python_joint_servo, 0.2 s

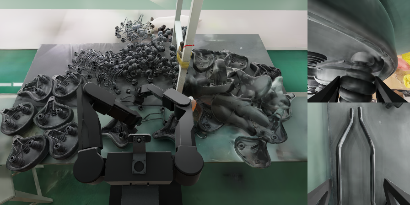R joints -72 5 93 -46 -59 38 36, 560 69 30, 14 47 -87, 99 -8 12, 72. L joints 93 -12 -128 114 114 43 -79, 258 128 73, -38 49 -78, -77 -64 -3, 47. Camera -151 -47 1166, 51 -2 -86, -1 -100 1
right.servo_j([-1.265, 0.091, 1.630, -0.811, -1.029, 0.657, 0.625])
right.gripper.move(0.072)
left.servo_j([1.625, -0.216, -2.237, 1.993, 1.986, 0.753, -1.374])
left.gripper.move(0.047)

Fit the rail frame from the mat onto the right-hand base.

right.gripper.move(0.074)
left.servo_j([1.610, -0.212, -2.242, 1.990, 1.984, 0.760, -1.364])
left.gripper.move(0.030)
